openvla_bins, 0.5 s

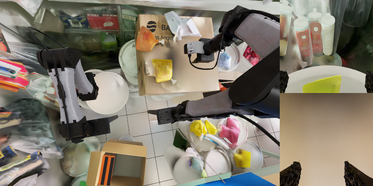R 290 -190 552, -13 6 99, 0 -100 6, 53. L -441 -56 708, -88 -19 43, 26 -96 11, 92. Camera 564, 7 -16 -98

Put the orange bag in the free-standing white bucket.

103 148 128 128 129 129 141 141 122 117 114 160 153 229
